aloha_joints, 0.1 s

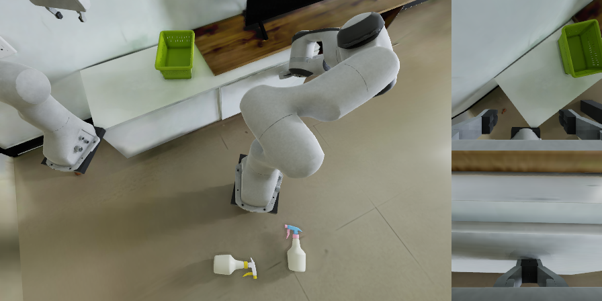R joints -49 74 43 -100 38 180 -71, 651 -480 359, 53 41 -74, 63 -78 1, 0. L joints 0 -39 -1 -159 -1 120 44, 330 378 751, 1 0 -100, 1 -100 0, 78. Camera -269 -311 1217, 40 9 -91, 20 -98 0
[-0.002, -0.673, -0.019, -2.771, -0.012, 2.102, 0.768, 1.00, -0.858, 1.287, 0.745, -1.750, 0.659, 3.141, -1.240, 0.00]

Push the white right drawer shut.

[-0.002, -0.673, -0.019, -2.771, -0.012, 2.102, 0.768, 1.00, -0.788, 1.309, 0.709, -1.668, 0.665, 3.110, -1.191, 0.00]
